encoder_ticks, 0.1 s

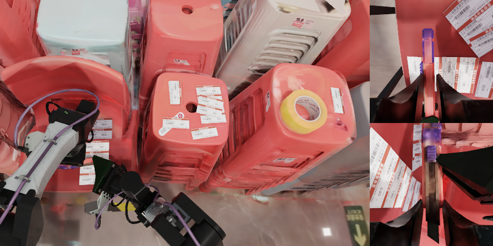R joints 42 119 39 61 -18 -97, 349 89 87, 47 83 -31, 12 28 95, 29. L joints -19 123 97 -78 -20 -109, 353 160 90, -11 39 -91, 99 -1 -12, 18. Camera 141 -26 975, 35 -18 -92, -7 -98 17
2524,3402,2496,2740,1846,939,29,1837,3445,3154,1157,1823,806,18

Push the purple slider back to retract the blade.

2521,3400,2496,2763,1847,939,0,1867,3416,3111,1200,1867,835,18
